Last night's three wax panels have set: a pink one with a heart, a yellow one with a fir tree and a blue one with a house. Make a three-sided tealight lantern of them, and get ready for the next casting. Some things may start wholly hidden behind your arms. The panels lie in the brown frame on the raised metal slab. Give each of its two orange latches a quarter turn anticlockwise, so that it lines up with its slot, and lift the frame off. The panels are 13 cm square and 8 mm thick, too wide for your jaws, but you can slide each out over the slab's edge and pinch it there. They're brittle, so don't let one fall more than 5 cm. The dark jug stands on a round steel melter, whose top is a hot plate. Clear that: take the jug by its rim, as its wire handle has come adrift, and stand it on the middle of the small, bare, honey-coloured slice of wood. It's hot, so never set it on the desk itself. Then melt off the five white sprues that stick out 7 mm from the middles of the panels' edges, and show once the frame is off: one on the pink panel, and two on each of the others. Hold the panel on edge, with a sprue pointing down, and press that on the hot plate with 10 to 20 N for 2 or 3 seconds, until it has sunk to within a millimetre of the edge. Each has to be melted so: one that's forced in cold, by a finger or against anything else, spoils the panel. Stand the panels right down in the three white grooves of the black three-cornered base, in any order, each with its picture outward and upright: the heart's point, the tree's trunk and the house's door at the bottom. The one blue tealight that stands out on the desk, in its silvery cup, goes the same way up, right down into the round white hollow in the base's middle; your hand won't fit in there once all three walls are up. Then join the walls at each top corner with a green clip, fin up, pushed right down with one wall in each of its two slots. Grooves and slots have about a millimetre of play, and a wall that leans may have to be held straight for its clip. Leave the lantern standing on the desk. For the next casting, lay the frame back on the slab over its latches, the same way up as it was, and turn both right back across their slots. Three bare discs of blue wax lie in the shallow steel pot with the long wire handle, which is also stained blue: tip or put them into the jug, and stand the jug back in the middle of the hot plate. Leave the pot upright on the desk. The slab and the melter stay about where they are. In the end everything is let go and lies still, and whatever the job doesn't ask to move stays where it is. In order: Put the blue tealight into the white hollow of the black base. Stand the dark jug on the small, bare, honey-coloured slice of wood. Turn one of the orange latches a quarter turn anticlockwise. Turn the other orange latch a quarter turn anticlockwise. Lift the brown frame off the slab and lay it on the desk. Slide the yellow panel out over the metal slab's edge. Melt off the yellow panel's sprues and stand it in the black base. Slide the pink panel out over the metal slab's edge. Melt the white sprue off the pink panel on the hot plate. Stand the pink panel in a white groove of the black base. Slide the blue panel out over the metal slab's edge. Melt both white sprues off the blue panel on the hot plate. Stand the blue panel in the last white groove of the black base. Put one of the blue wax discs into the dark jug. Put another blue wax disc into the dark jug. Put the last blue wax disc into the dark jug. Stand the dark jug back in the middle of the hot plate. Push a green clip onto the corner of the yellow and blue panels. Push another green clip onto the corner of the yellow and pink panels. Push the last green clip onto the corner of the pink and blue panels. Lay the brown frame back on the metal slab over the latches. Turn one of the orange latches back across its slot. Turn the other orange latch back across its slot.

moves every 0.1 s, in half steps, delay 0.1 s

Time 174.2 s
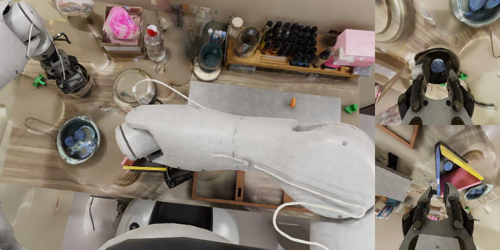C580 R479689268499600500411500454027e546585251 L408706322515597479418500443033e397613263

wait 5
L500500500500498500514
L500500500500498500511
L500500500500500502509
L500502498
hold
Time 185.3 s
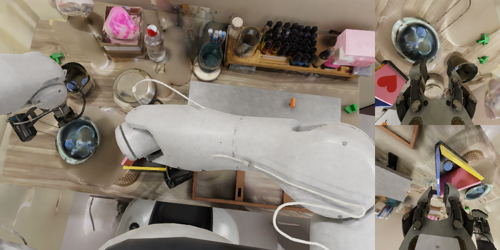C580 R479689268499600500411500454027e546585251 L406698290473596491446492583044e411566262

L496584415474534523500e600568556
L500564433479528518500e602560542
L494532467490514512500
L493510487497504505500
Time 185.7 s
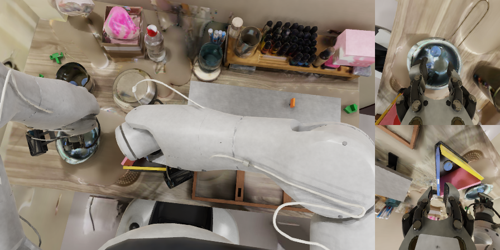C580 R479689268499600500411500454027e546585251 L406713275457589484466500594044e427577272

L496500501
hold
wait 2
L489520494
L482538489
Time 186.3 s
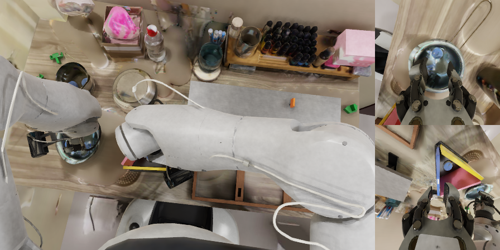C580 R479689268499600500411500454027e546585251 L405714274455588485467500594044e429580273

L479542486e529538511
L482536489e541534511
L480530494
L480528494
